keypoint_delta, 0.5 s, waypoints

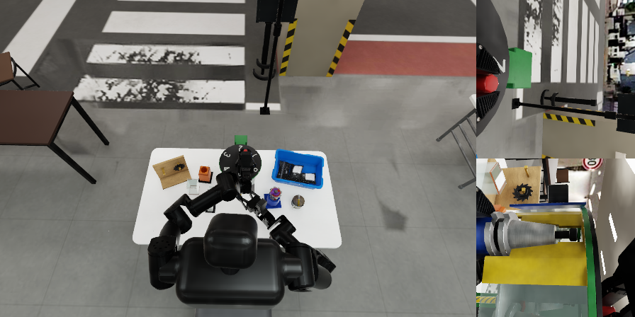R 17 1273 553, -67 0 74, 74 0 67, 36. L 50 1127 701, 2 35 94, 100 -1 -1, 19. Camera 1473, 1 86 51, 100 -1 0

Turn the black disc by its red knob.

R500500506509500509489500491 L500500500495500500506500500
